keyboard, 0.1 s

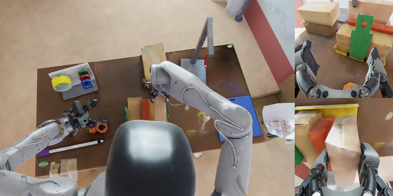R 72 1041 400, -2 100 0, 100 2 2, 56. L -206 1054 332, 89 6 45, 45 0 -89, 99. Camera 1224, 1 93 35, 100 -1 0

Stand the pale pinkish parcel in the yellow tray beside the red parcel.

R> f8 x40
